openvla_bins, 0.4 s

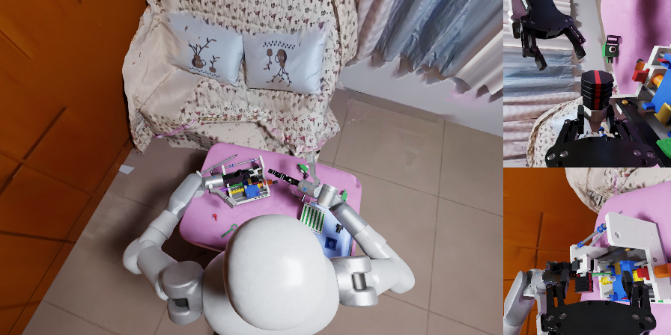R 106 28 1123, -75 -34 57, 50 27 82, 69. L -7 33 1159, 93 -19 32, -17 54 82, 28. Camera 1262, -2 -37 -93

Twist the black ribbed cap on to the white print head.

156 116 131 151 179 111 255 139 128 141 117 81 158 0
